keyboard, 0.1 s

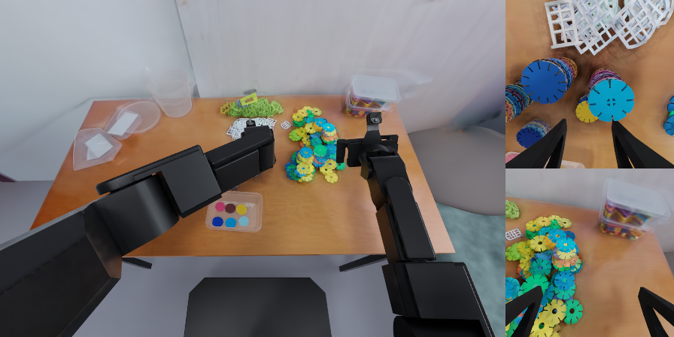R 302 511 386, 10 52 85, 99 -17 -1, 99. L 8 595 350, -3 99 12, 99 1 15, 46. Base. Camera 641, 0 87 50, 100 0 0

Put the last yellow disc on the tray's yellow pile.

L> d1 f3
